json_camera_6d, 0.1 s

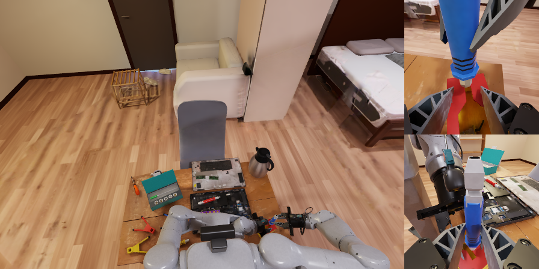R 391 473 1028, -86 19 47, 19 -74 64, 18. L 383 528 1087, 78 22 58, 27 72 -64, 36. Camera 1251, -3 -66 -75
{"right": {"position": [0.391, 0.473, 1.028], "rotation": [-0.472, -0.643, -0.602, 0.190, -0.742, 0.643], "gripper": 0.018}, "left": {"position": [0.383, 0.528, 1.087], "rotation": [0.559, -0.658, -0.505, 0.272, 0.721, -0.638], "gripper": 0.036}}

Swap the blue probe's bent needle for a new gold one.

{"right": {"position": [0.391, 0.473, 1.028], "rotation": [-0.473, -0.643, -0.603, 0.190, -0.742, 0.643], "gripper": 0.000}, "left": {"position": [0.379, 0.523, 1.081], "rotation": [0.569, -0.655, -0.497, 0.272, 0.721, -0.638], "gripper": 0.036}}
